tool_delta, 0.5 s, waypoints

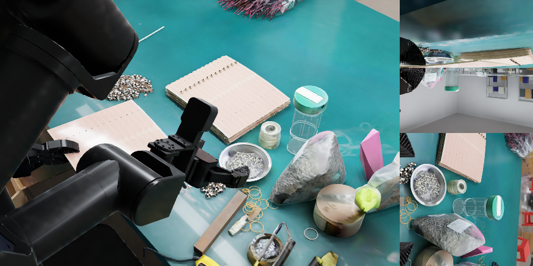R 54 744 661, 52 58 63, 77 0 -64, 105. L -307 864 795, 96 8 28, 7 -100 5, 3. Camera 959, 0 71 70, 100 0 0

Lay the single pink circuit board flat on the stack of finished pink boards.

L584518665500503497497
